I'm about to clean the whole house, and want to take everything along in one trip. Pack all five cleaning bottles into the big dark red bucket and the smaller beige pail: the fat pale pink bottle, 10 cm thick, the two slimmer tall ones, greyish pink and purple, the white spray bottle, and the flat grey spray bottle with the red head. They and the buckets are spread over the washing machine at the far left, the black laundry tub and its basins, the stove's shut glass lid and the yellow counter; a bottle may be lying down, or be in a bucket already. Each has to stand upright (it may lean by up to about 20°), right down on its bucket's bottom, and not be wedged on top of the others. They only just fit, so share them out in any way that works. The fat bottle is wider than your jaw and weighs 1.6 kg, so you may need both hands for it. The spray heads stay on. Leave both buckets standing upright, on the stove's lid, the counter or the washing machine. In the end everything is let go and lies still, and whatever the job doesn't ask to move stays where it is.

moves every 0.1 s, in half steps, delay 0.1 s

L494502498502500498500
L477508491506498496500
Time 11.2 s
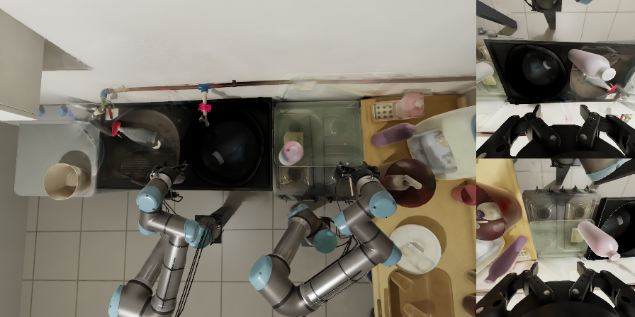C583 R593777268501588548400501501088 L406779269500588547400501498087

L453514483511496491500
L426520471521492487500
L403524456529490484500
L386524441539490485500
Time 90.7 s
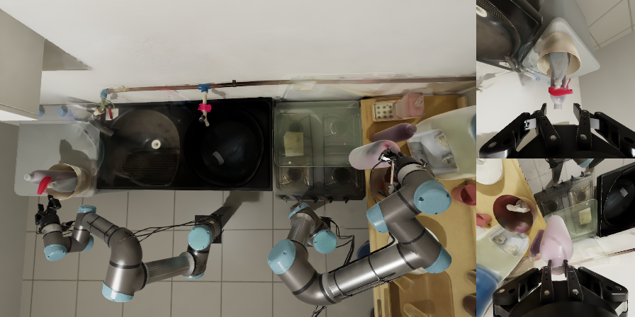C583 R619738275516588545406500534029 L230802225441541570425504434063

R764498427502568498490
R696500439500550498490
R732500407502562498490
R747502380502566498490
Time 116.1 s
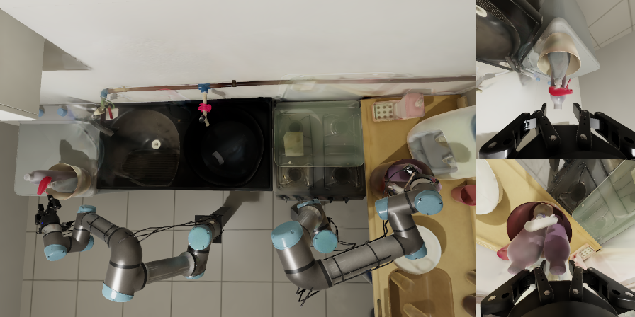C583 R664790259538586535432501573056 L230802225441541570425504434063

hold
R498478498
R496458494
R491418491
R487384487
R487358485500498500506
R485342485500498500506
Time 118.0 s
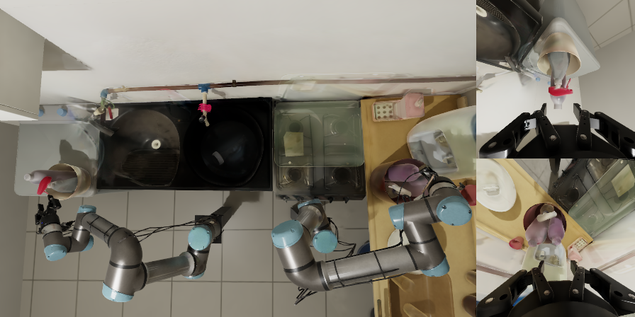C583 R661759256538586535431501573064 L230802225441541570425504434063

hold
hold
hold
hold
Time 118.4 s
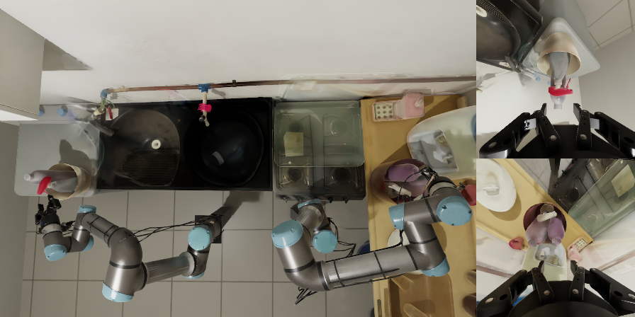C583 R661759256538586535431501573064 L230802225441541570425504434063

hold
hold
hold
hold
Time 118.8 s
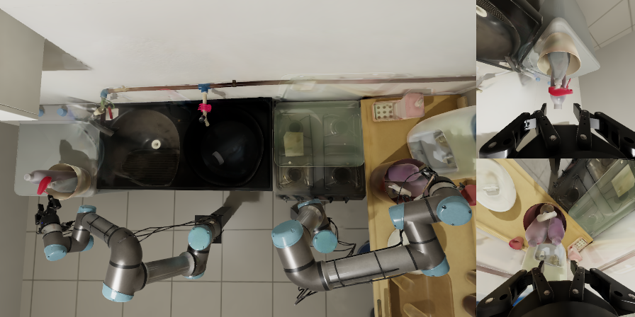C583 R661759256538586535431501573064 L230802225441541570425504434063

hold
hold
hold
hold
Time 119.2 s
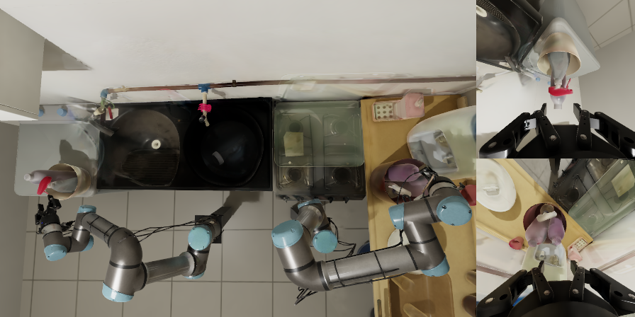C583 R661759256538586535431501573064 L230802225441541570425504434063

done
